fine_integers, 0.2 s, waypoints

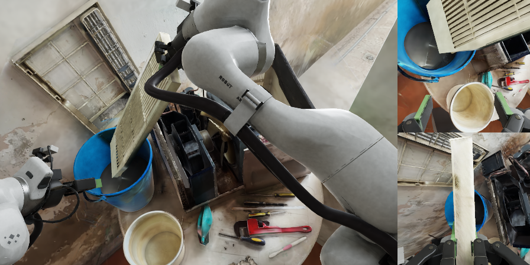R 565 110 638, 31 58 -75, 12 -81 -58, 20. L 336 368 432, 45 -35 -82, -3 -93 37, 91. Camera 0 3 1140, 57 5 -82, -4 -100 -9
56489,10983,63787,-24704,-247,-4529,2046,33558,36833,43184,26838,787,6477,9080

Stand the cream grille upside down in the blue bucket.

53304,2153,65446,-23082,868,-4272,2,34737,36929,47448,24023,1181,5196,9080
